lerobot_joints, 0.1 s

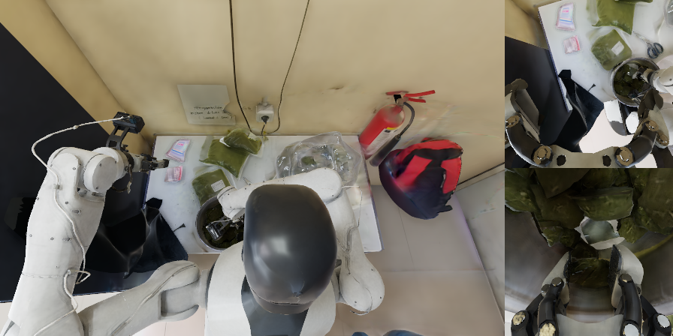R joints 15 -97 -21 -92 -5 -26 66, 266 110 89, -2 4 -100, 81 58 1, 44. L joints 56 50 -87 -107 -55 -6 -68, 354 349 508, 53 -13 -84, -25 -97 0, 120. Camera 15 55 1183, 41 -2 -91, -2 -100 2
{"right_j1.pos": 14.9, "right_j2.pos": -97.1, "right_j3.pos": -21.3, "right_j4.pos": -91.7, "right_j5.pos": -4.7, "right_j6.pos": -26.2, "right_j7.pos": 66.1, "right_grip.pos": 37, "left_j1.pos": 55.8, "left_j2.pos": 50.3, "left_j3.pos": -86.7, "left_j4.pos": -106.6, "left_j5.pos": -55.2, "left_j6.pos": -6.3, "left_j7.pos": -67.8, "left_grip.pos": 100}

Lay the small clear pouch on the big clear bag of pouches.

{"right_j1.pos": 14.7, "right_j2.pos": -96.0, "right_j3.pos": -20.8, "right_j4.pos": -94.3, "right_j5.pos": -0.3, "right_j6.pos": -13.9, "right_j7.pos": 68.2, "right_grip.pos": 34, "left_j1.pos": 55.8, "left_j2.pos": 50.3, "left_j3.pos": -86.7, "left_j4.pos": -106.6, "left_j5.pos": -55.2, "left_j6.pos": -6.3, "left_j7.pos": -67.8, "left_grip.pos": 100}
